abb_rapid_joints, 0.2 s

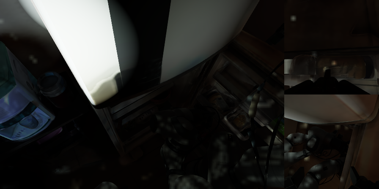R joints 58 -28 -81 -67 12 40 -38, 276 -456 499, -14 64 -75, 42 -65 -63, 89. L joints 30 -45 -91 -137 -134 123 -68, 221 -367 121, 0 -90 -44, 100 0 0, 0. Camera 16 62 906, 46 -16 -87, -33 -95 0
T_ROB_R: MoveAbsJ [57.6,-27.6,-80.8,-66.8,12.1,40.5,-37.6], vmax, fine, tool0;
T_ROB_R: g_MoveTo 89.1;
T_ROB_L: MoveAbsJ [29.7,-44.9,-91.3,-137.3,-134.1,122.5,-67.5], vmax, fine, tool0;
T_ROB_L: g_MoveTo 0.0;

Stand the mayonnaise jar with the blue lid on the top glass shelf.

T_ROB_R: g_MoveTo 89.2;
T_ROB_L: MoveAbsJ [23.6,-44.7,-85.1,-137.3,-129.3,128.1,-75.0], vmax, fine, tool0;
